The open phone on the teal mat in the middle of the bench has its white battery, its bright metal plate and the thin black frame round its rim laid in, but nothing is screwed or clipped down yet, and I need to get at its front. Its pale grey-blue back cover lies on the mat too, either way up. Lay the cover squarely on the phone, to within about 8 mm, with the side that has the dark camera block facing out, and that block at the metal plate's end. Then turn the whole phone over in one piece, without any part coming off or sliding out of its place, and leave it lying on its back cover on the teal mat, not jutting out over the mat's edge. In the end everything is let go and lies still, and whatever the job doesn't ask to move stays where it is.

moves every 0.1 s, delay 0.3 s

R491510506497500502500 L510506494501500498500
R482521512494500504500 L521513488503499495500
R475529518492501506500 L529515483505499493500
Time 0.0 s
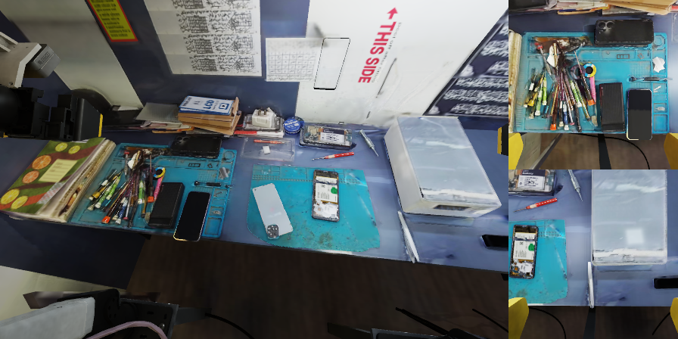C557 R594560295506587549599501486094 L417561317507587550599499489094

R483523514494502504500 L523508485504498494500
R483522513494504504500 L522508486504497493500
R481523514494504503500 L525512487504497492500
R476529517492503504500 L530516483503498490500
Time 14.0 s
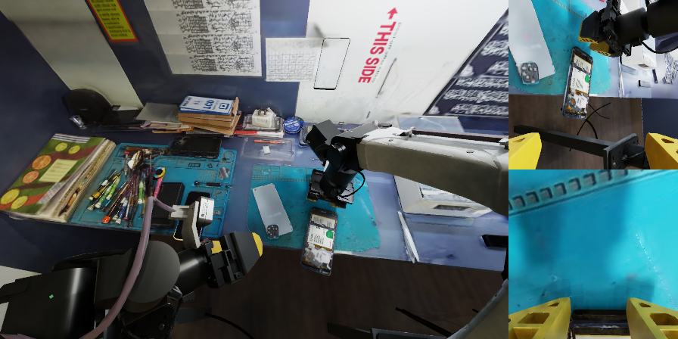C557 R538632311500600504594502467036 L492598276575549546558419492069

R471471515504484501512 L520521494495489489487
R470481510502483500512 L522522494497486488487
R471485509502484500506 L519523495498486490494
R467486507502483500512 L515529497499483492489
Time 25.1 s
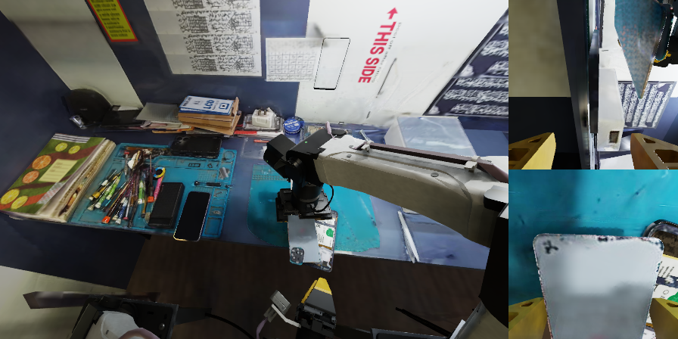C557 R522628296506600495600494497066 L528638265533501594500400501052

R510482500505512504500 L498498492
R512482499505512504500 L498499492
R509481501506511505500 L498499492
R506482502506510504500 L498499492
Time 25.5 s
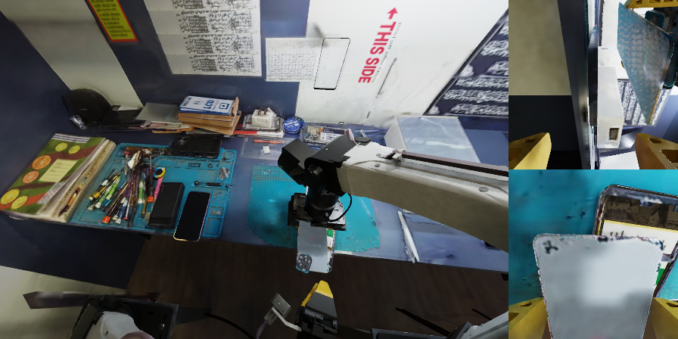C557 R528627291506600495599494484066 L528638263534501594500400501055

R505482503506509504500 L498499494
R505483503506509504500 L499499497
R506483503506508504500
R505483503506508504500
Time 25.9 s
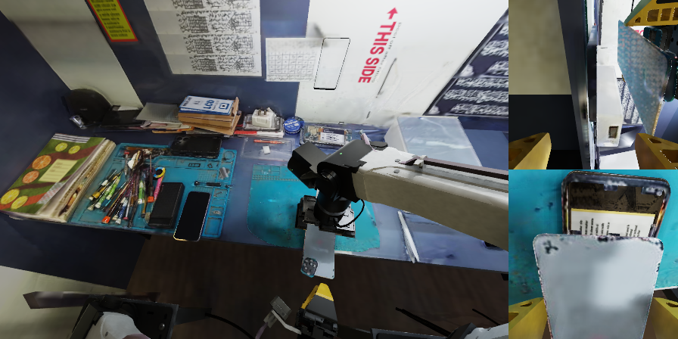C557 R532626289506600495597493477066 L528638262534501594500400501055

R503484505505507504500
R500484507505505504500
R499485508505504504500
R499485507505504504500
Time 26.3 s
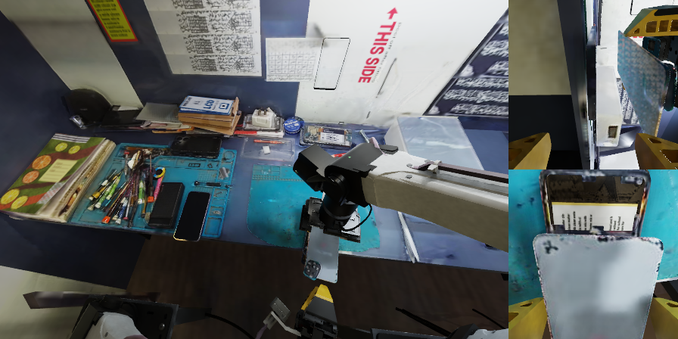C557 R534625287505600495596493472066 L528638262534501594500400501055

R499485507505504504500
R499485507505504504500
R499487506505503503500
R498492505503502502500
R499496503
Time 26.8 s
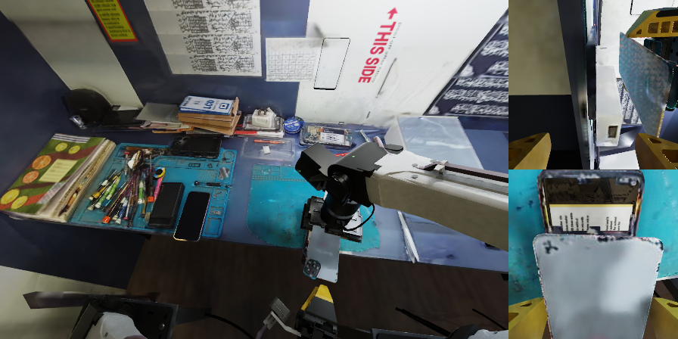C557 R534624287504600496595495470066 L528638262534501594500400501055

R499498503
R498498503
R498498502
R498498502
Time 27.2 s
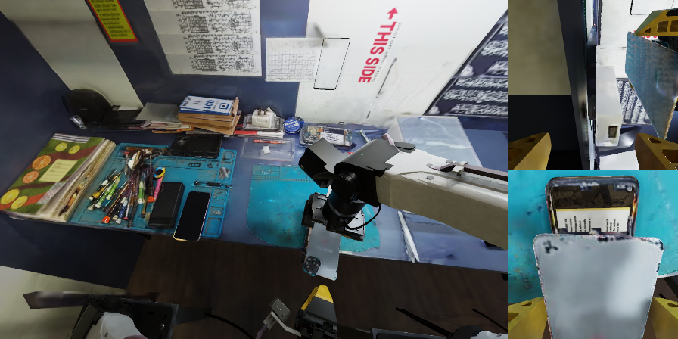C557 R534622288502600498595497468066 L528638262534501594500400501055

R498498502
R498498502
R498498502
R499498502
R499499501
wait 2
R501508507
R503515512500498500500
R505518512
R507523507496497497500
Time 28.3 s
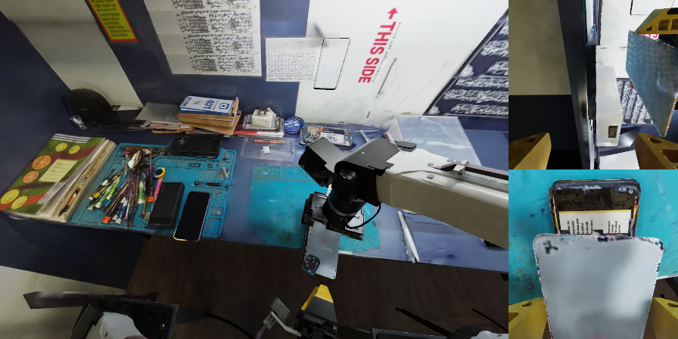C557 R534622289501600500595498467066 L528638262534501594500400501055

R505523505496497497500
R505521504497497498500
R505520502497497498500
R506518499496498497500
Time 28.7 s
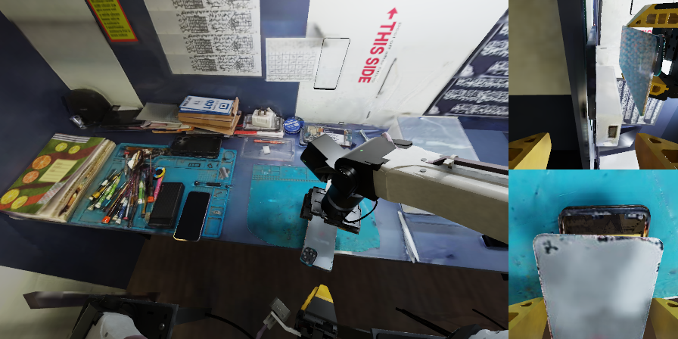C557 R534625294500600502594501467066 L528638262534501594500400501055

R506520496495498497500
R506521495495498497500
R506522494495498497500
R507522492495498497500
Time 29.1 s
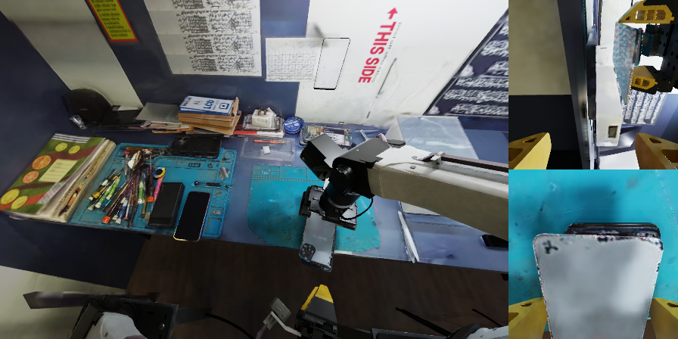C557 R534627296499600503595502468066 L528638262534501594500400501055

R508520490494498496500
R510519488493499496500
R510518487493499496500
R509518487493499496500
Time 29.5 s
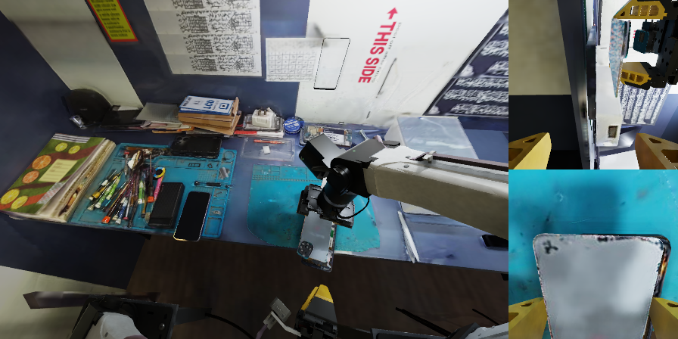C557 R533629298498600505595504469066 L528638262534501594500400501055

R509517487494499496500
R509517487494499496500
R507514489495499496500
R504508494497499498500
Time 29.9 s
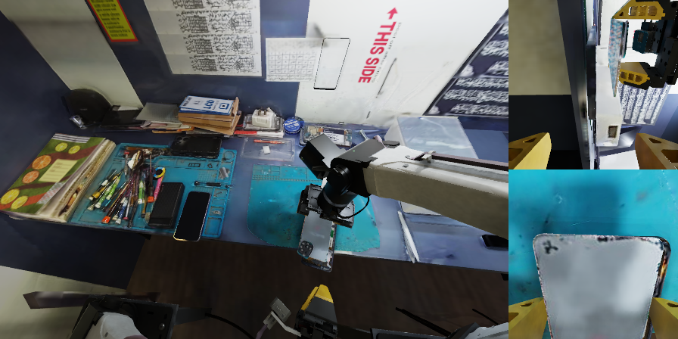C557 R533630298498600504595503469066 L528638262534501594500400501055

R502503498
R502501499
hold
hold
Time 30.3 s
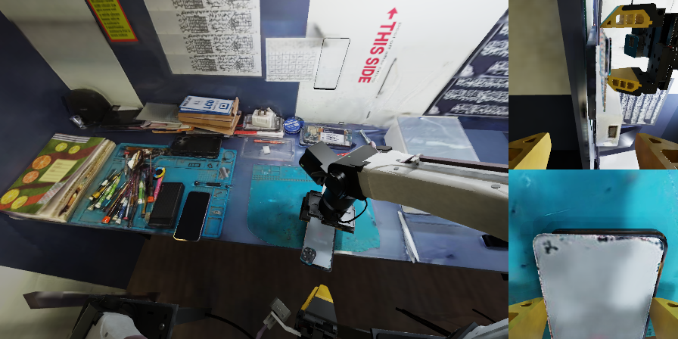C557 R535633295501600500595499469066 L528638262534501594500400501055

hold
hold
R500500500500500500528
R500500500500500500528
R500501500500500500515
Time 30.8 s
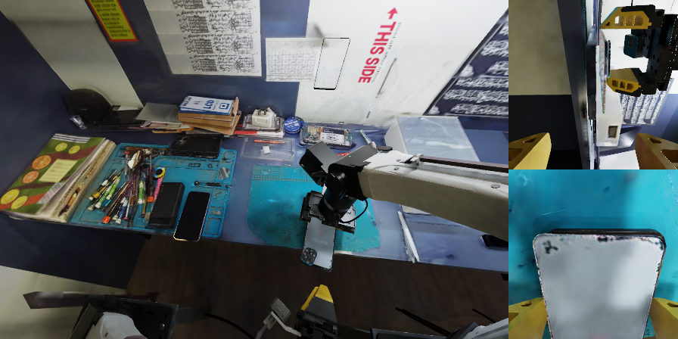C557 R535633295501600500595499470066 L528638262534501594500400501055

R500500500
R500500500
hold
R498486504501500501500
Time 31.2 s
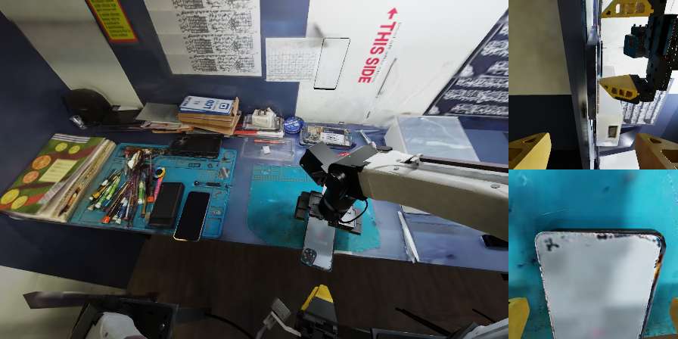C557 R535633295501600499595499470093 L528638262534501594500400501055

R495472509503500502500
R492463515505500503500
R495453522509496504500 L500500511500498500500
R504447520509492504500 L501500522500497500500
R505455516508492504500 L500501522500497502500
R512460520510487503500 L500504531501496505500
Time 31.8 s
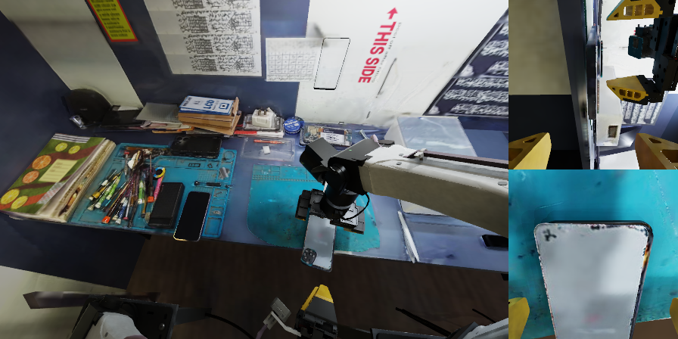C557 R536629295503600497595496470093 L528638261534501594499400501055

R519464520509481502500 L500505535500496504500
R527463522509477502500 L500504540500495503500
R528461524511474502500 L500505541499495503500
R527459526512472502500 L501505528500497503500
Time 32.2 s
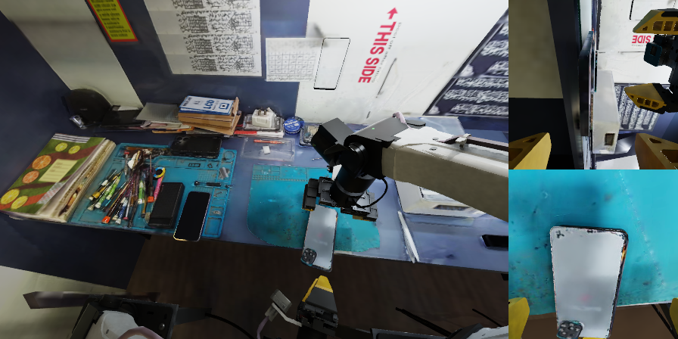C557 R540620298501600499597499478093 L529636267531501595497400502055

R526458526512471502500 L501504516
R515465521510478502500 L502503507
R515464520511478502500 L501504506
R517462521511476502500 L500504506
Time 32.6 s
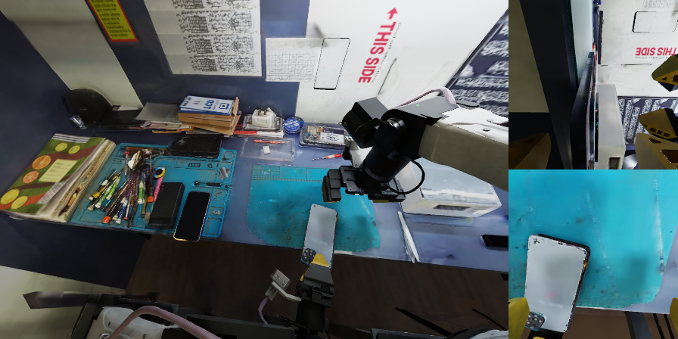C557 R551613303500600503600500498093 L528637277527502596499400502055

R514466519510481503500 L500504506
R512465519510481503500 L499504505
R510467516509481503500 L499503504
R511467518510482503500 L499501502
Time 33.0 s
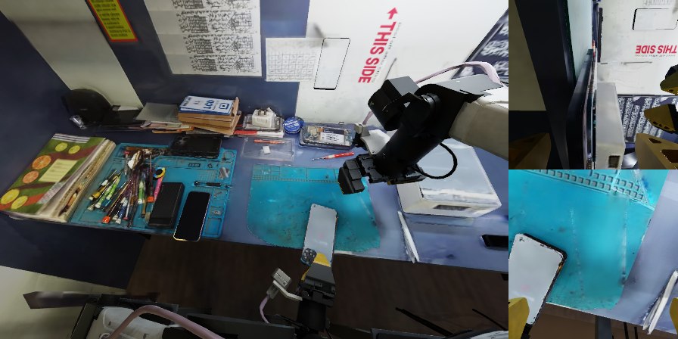C557 R559607309499600508598500518093 L529637277528502596500400502055

R506474514508486503500
R503478511506488503500
R503479510506489503500
R504480512506490503500
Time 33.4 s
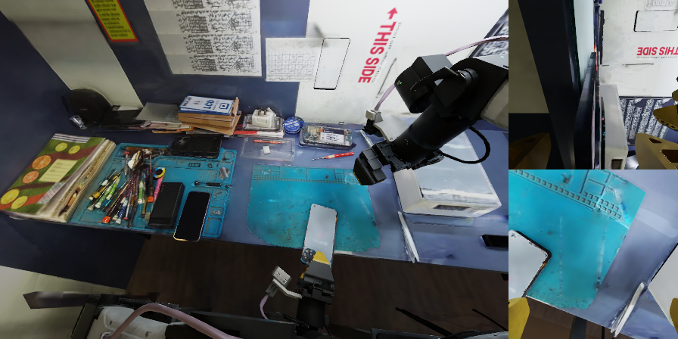C557 R565601313496599513594500533093 L529638279527502596500400502055

R503483511505491503500
R501484510504492502500
R500485509504493502500
R501485510505493503500
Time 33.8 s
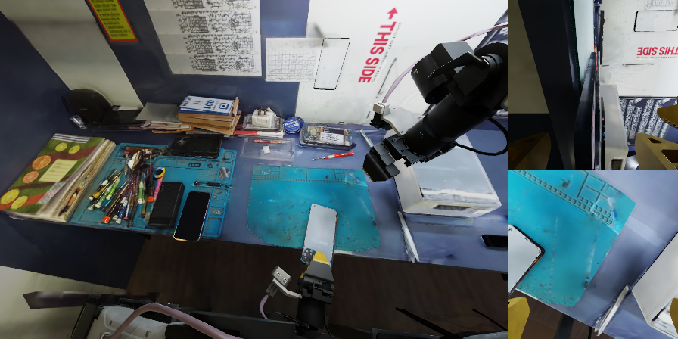C557 R568597315494599515591499541093 L529638279527502596500400502055

R501485510505493503500
R500486508504495503500
R497488506503496502500
R495489506503498502500
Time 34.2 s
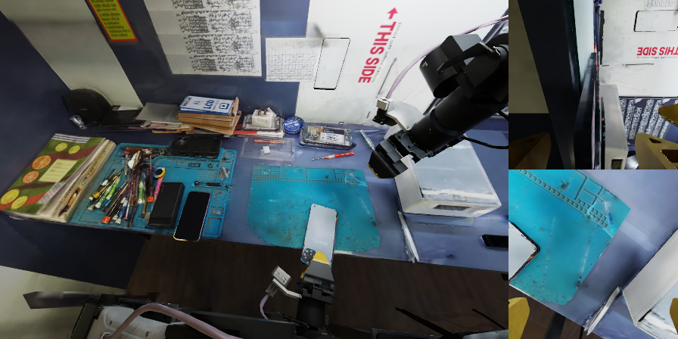C557 R570596317493598516588499547093 L529638279527502596500400502055

R495490506503498502500
R495490506503499502500
R495490505503499502500
R496492504503499502500
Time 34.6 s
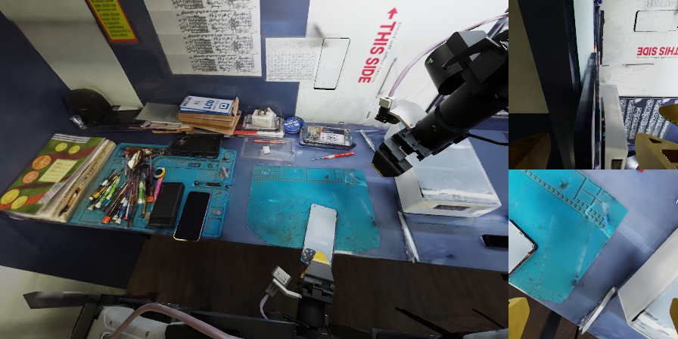C557 R571595317492598516587499550093 L529638279527502596500400502056

R496495502
R497497500
R498497500
R499498500
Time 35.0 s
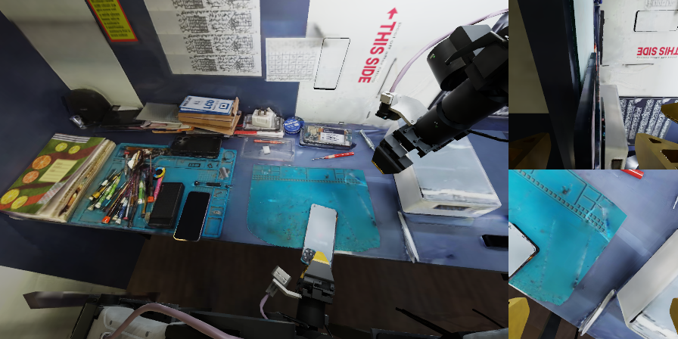C557 R571593318491598517587499550093 L529638279527502596500400502056

R500498500
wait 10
L500500500500500500460
L500500500500500500460
L500500500500500500465
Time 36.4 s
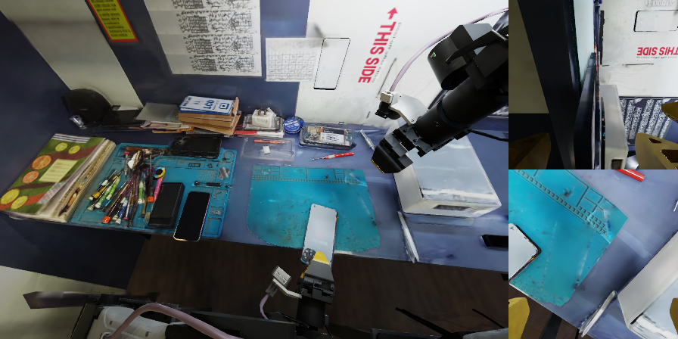C557 R570593319490598518586500550093 L529638279527502596500400502056

L500500500500500500483
L500500500500500500491
L500500500500500500491
L500500500500500500491
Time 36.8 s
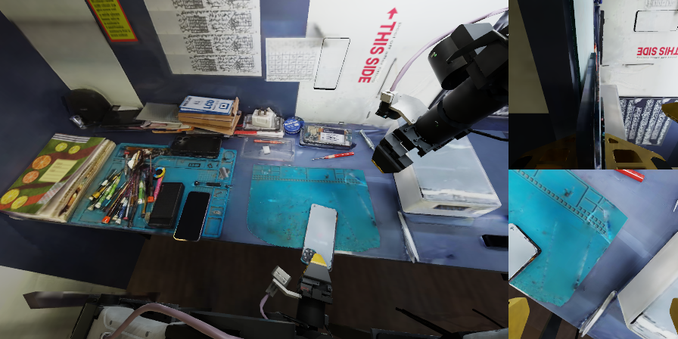C557 R570593318490598518586499550093 L529638279527502596500400502010

L500488501
L500475501
L501461504
L504448507500501497491
L507440513501501495491
L508439517503502496491
L506457512507502512491
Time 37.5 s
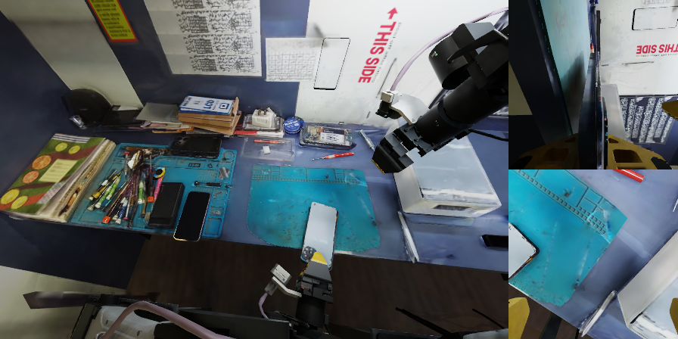C557 R570593318490598518586499550093 L528633279527503596504400502010

L504475505510502528491
L503486499515502548491
L502488498518502560491
L502488498521501569491
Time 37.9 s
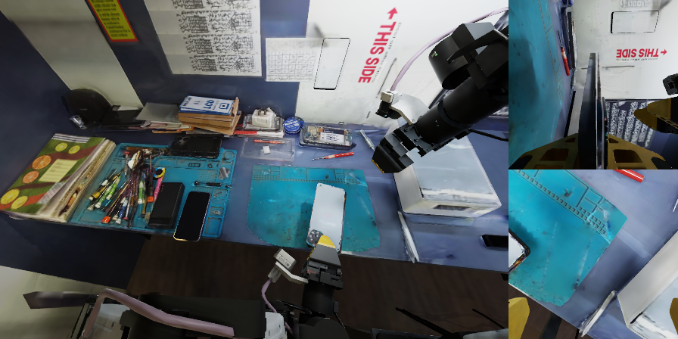C557 R570593318490598518586499550093 L530619285527500596505400499010

L502487498523501572491
L502486498524501574491
L502486498524501575491
L502487498524501576491
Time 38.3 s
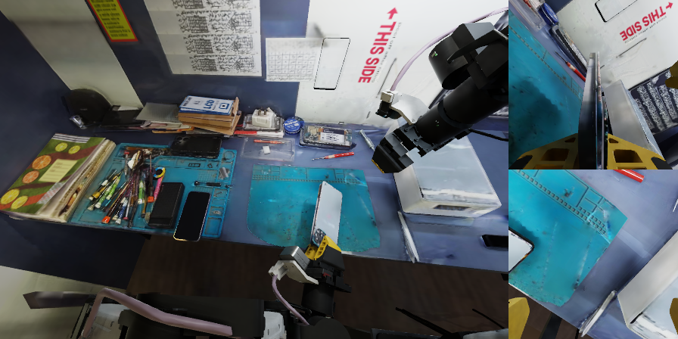C557 R570593318490598518586499550093 L530619285528500596559421483010

L502487498524501576491
L502487498524501576491
L502487498524501576491
L502487498524501576491
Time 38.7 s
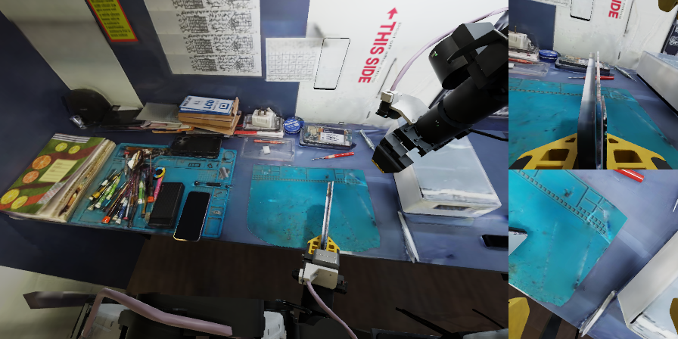C557 R570593318490598518586499550093 L530618285529499596595488471010

L502487498524501576491
L502487498523501573491
L502487498522501569491
L508493510513503554491
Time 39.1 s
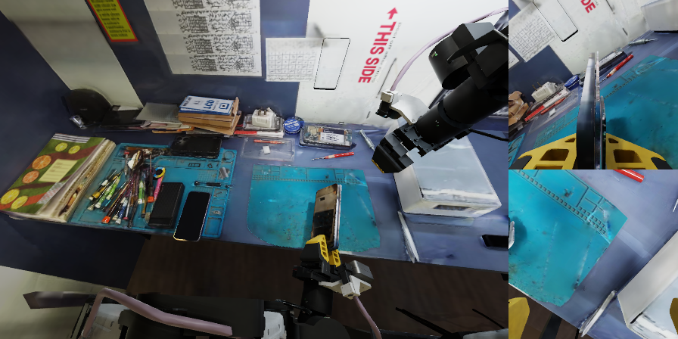C557 R570593318490598518586499550093 L530617285530500595574563477010

L513499523503505539491
L514493524498504518491
L518487521495503501491
L521488514494504496491
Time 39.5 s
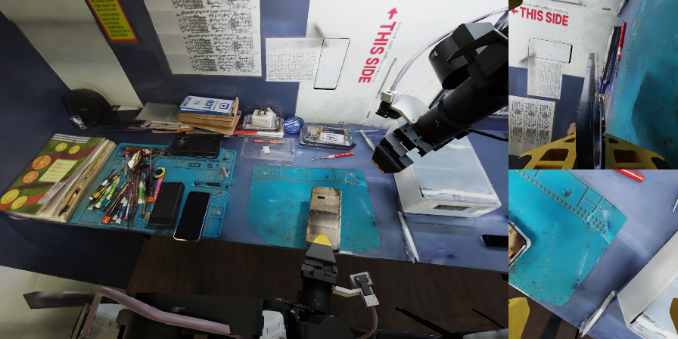C557 R570593318490598518586499550093 L531621286531506595509599491010

L519491511494504495491
L515492509495502493491
L513493506497501492491
L511494503498500492491
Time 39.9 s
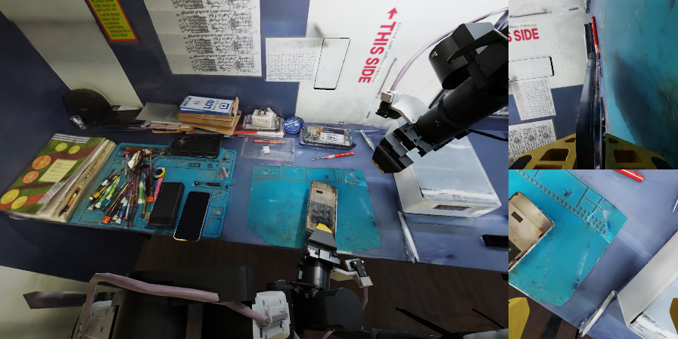C557 R570593318490598518586499550093 L533627293532517593488598487010

L509495502499499493491
L507499502499499494491
L506502502499498495491
L505504502499498496491
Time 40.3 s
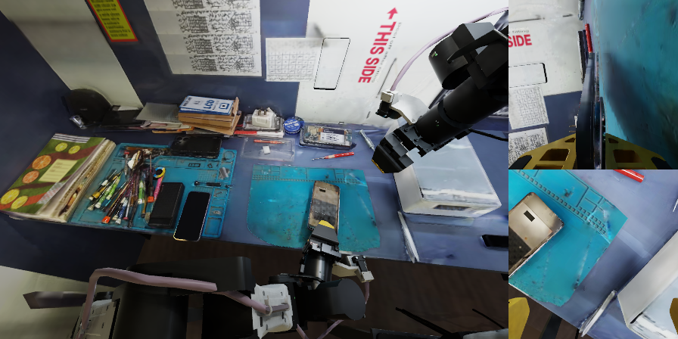C557 R570593318490598518586499550093 L535627295534520592489598483010

L505503502499498495491
L505502502499498496491
L504501502500499496491
L504500502500499497491
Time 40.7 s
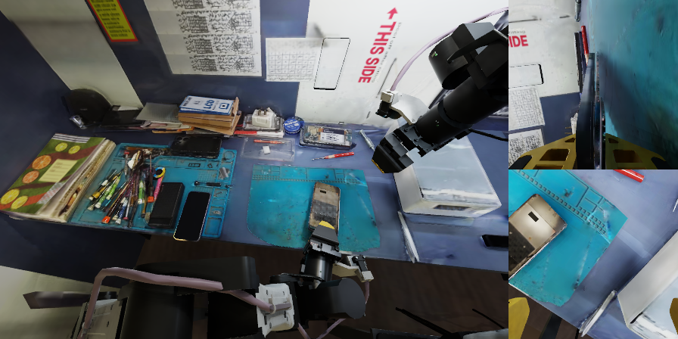C557 R570593318490598518586499550093 L536629295534521592490598482010

L503501501
L503500501
L503500501
L503500501
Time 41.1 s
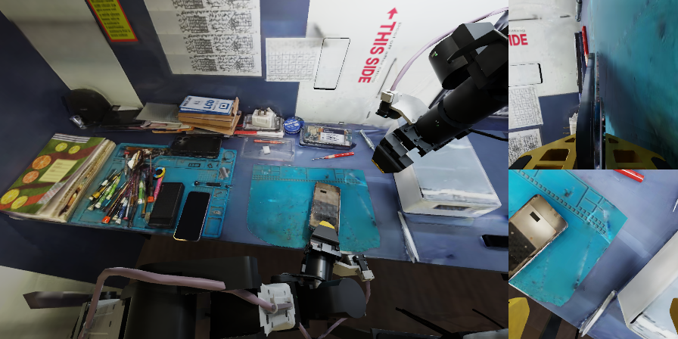C557 R570593318490598518586499550093 L536630296534520592492598482010

hold
hold
hold
hold
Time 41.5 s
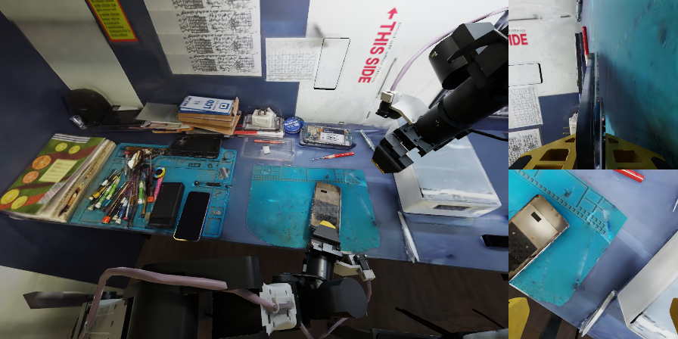C557 R570593318490598518586499550093 L537630296534520592492598482010

L500498500497500500514
L500498500494500501509
L500496500488500503518
L499497499483501503510
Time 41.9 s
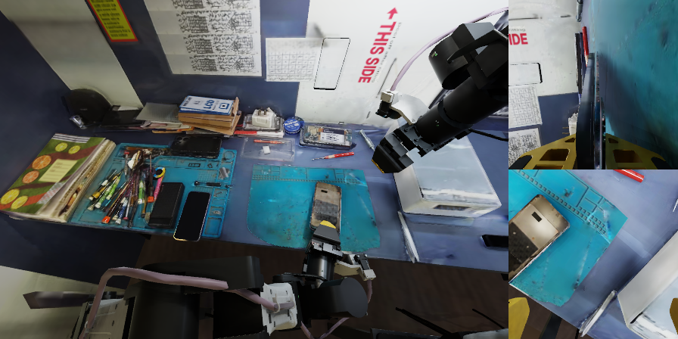C557 R570593318490598518586499550093 L537630296534520592493598481011

L499498497480501501516
L500500494478501500511
L500502491477502500512
L501505488476502501507
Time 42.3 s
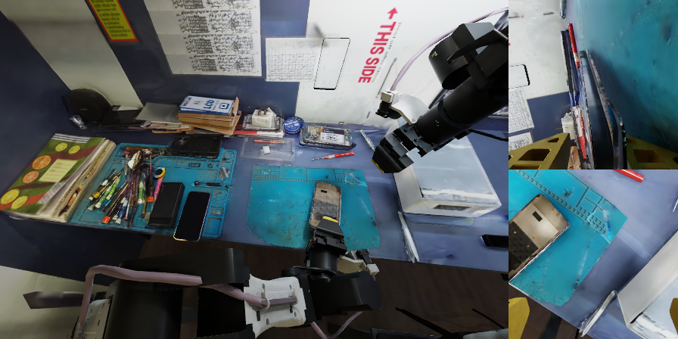C557 R570593318490598518586499550093 L537630297529533590485594470031

L502505486478503501508
L502506484479503500505
L502505481483504499500
L500505478487504499500
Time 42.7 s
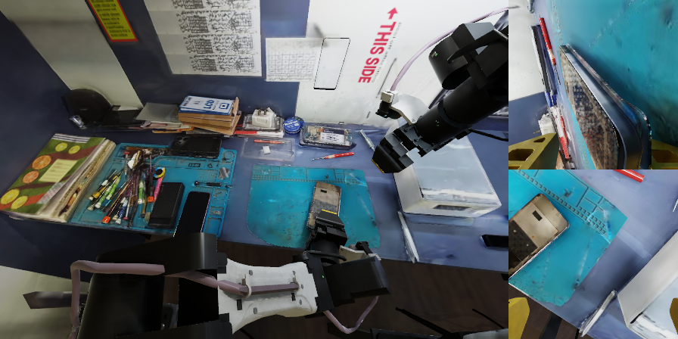C557 R570593318490598518586499550093 L536631298524552582481585452045

L499502475491504499500
L498501471492505500500
L496498463494505500500
L493496457495506500500
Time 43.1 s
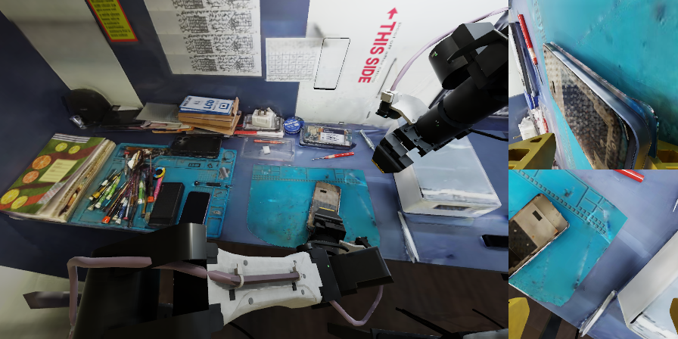C557 R570593318490598518586499550093 L535632297522561576482579442048

L491494456496505500500
L490492463497503499500
L491489472
L492489481
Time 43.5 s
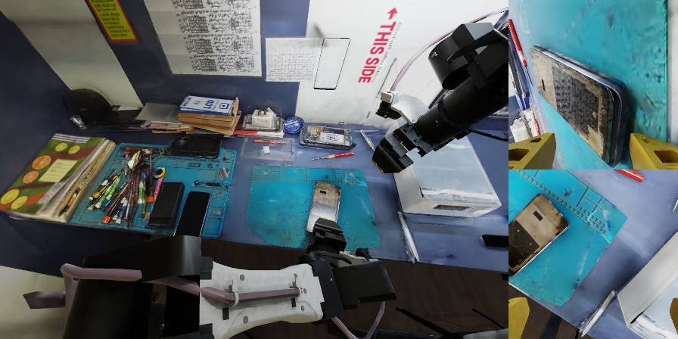C557 R570593318490598518586499550093 L534633290523565572479576438048

L492489484
L492489484
L491489483
L492488483
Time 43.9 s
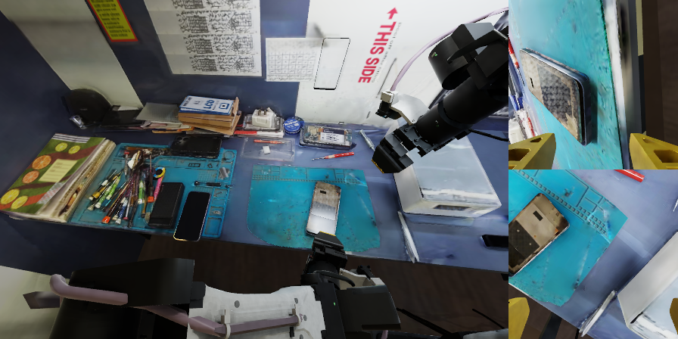C557 R570593318490598518586499550093 L532633283524567571479575437048

L492487485
L492487486
L492488487
L492488490
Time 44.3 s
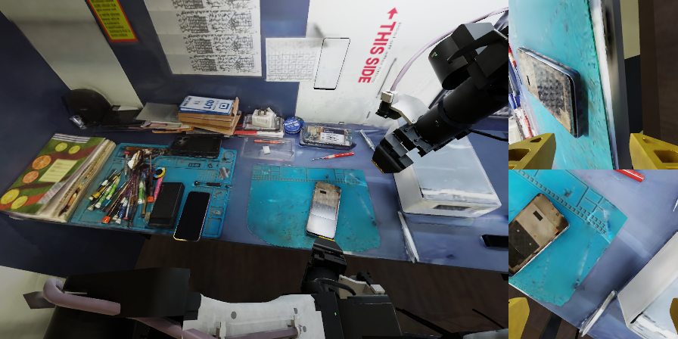C557 R570593318490598518586499550093 L532633279524567570479574436048

L492489493
L493488495
L493488495
L493488495
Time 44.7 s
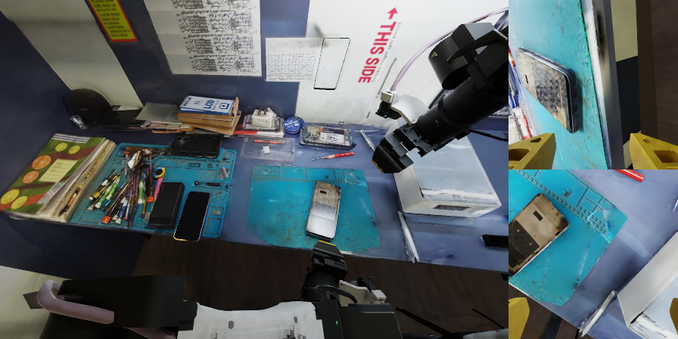C557 R570593318490598518586499550093 L531632277525568569479574435048

L493489495
L496490495
L498495497
L498499499
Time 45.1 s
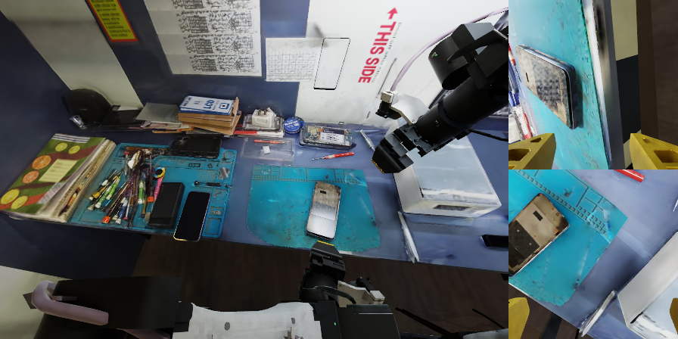C557 R570593318490598518586499550093 L530631277525567570479574436048

L498501500
hold
hold
hold
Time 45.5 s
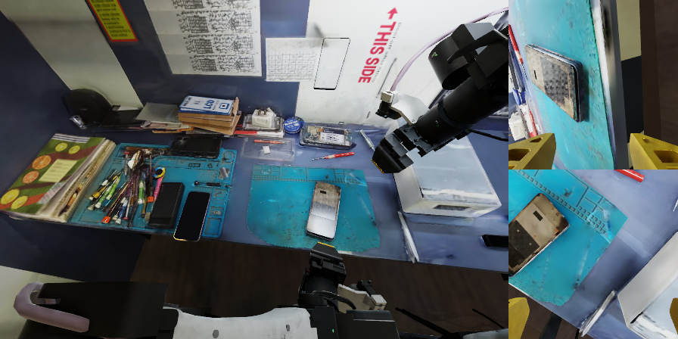C557 R570593318490598518586499550093 L530629276526566571479575437048

hold
hold
hold
hold
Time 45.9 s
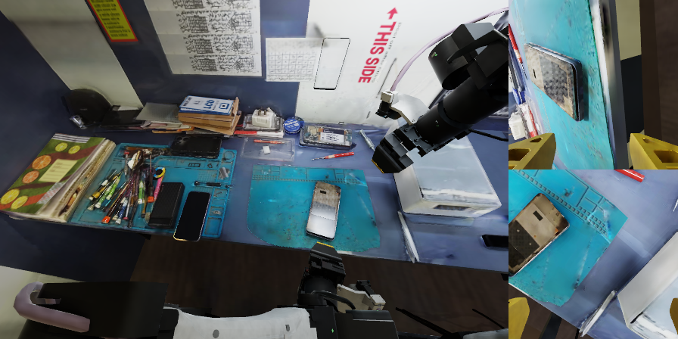C557 R570593318490598518586499550093 L529629276525566571479575437048

hold
hold
hold
hold
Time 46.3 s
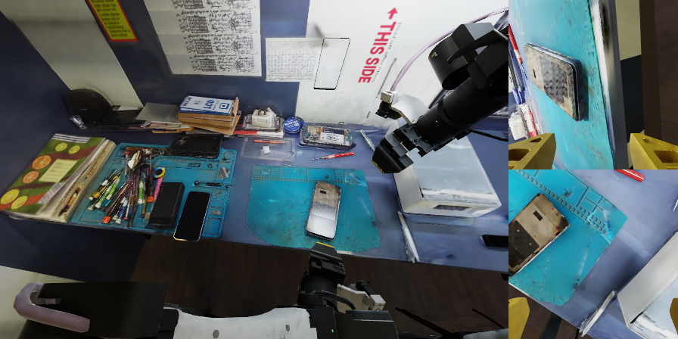C557 R570593318490598518586499550093 L529629276525566571479575437048

hold
hold
hold
hold
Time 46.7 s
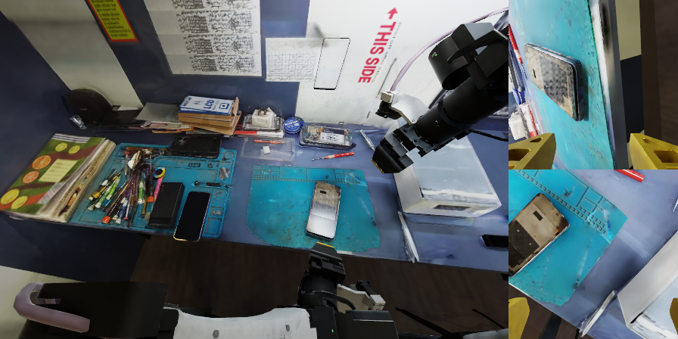C557 R570593318490598518586499550093 L529629276525566571479575437048

done
